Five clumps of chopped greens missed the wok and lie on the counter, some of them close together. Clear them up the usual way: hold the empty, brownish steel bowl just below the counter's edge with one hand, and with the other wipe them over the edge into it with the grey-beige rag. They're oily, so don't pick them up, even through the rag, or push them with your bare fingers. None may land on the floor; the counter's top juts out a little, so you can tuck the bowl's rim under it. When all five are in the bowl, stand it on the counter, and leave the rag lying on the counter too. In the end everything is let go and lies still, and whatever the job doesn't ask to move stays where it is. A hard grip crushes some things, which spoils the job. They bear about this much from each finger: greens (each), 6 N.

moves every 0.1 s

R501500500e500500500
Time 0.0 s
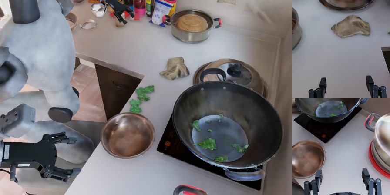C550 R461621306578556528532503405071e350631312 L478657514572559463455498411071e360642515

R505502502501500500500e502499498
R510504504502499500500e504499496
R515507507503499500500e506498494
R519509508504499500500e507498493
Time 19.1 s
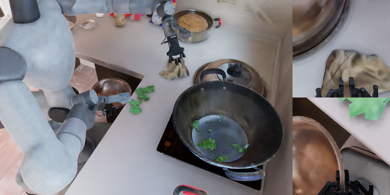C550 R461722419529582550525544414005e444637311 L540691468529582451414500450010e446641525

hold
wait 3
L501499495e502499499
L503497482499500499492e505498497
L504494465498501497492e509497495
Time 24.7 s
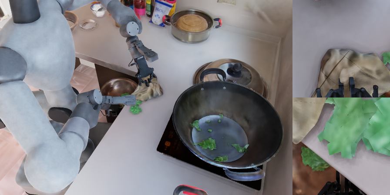C550 R470722418537581546513544411005e444640313 L503694434535582454420501440010e442629532

L491503505
L492503505
L492504505
L494504503
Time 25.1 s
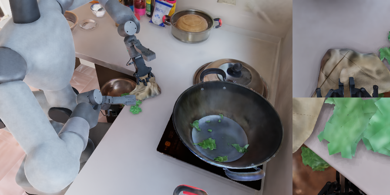C550 R470722418537581546513544411005e444640313 L501694435535582454420501440010e440628533

L494503503
L494502504
L495501503
L497501502
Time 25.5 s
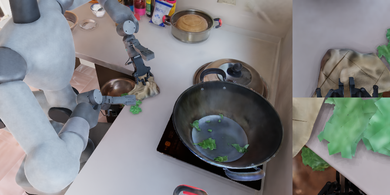C550 R470722418537581546513544411005e444640313 L500694435535582455420501440010e439627534

L499500501
L499499501e501495501
L501497501e501494501
L502496502
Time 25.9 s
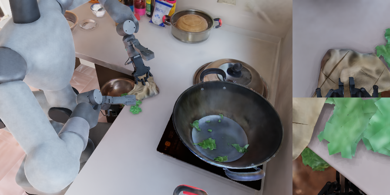C550 R470722418537581546513544411005e444640313 L499693435534582455420500440010e440626534

L502497502
L501497501
L501497501
L502496500
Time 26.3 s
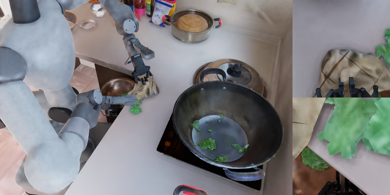C550 R470722418537581546513544411005e444640313 L499693435534582455420500440010e440626534

L503495500
L503495500
L503496500
L502497500
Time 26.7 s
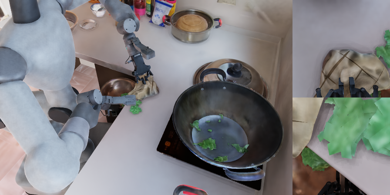C550 R470722418537581546513544411005e444640313 L500692435534582455420500440010e440626534

L502498501
L502498501
L502498501
L502498501
